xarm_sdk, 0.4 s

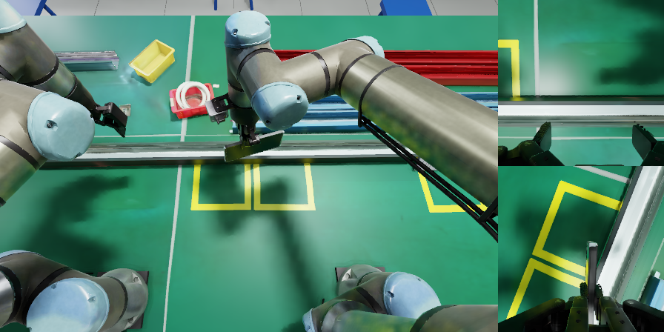R 387 -10 163, -13 3 -99, 93 35 -11, 9. L 383 332 223, 0 0 -100, 0 100 0, 87. Camera 77 -9 754, 38 -2 -93, -2 -100 1
right.set_servo_cartesian([386.6, -10.2, 163.1, -173.7, -3.9, 110.3])
right.set_gripper_position(89)
left.set_servo_cartesian([383.0, 331.6, 222.6, -179.9, -0.1, -179.7])
left.set_gripper_position(842)

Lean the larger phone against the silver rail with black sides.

right.set_servo_cartesian([383.1, -24.7, 99.1, -159.5, -0.2, 90.9])
right.set_gripper_position(1)
left.set_servo_cartesian([383.0, 331.6, 222.6, -180.0, -0.1, -179.7])
left.set_gripper_position(850)
